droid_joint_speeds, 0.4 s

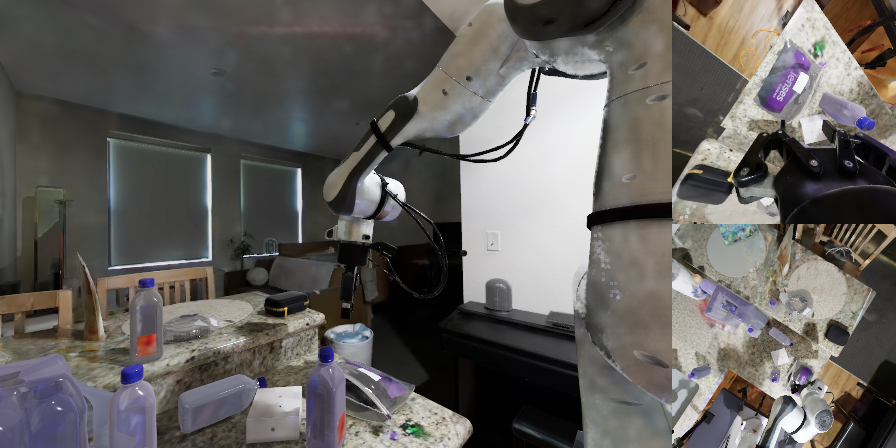R joints 8 -8 -20 -136 7 130 -53, 475 -79 200, 4 13 -99, -60 80 9, 66. Camera 30 398 406, 71 -71 1, -71 -71 -2

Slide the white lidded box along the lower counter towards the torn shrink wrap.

[0.10, 0.26, 0.08, 0.06, 0.00, 0.13, -0.52, 0.25]
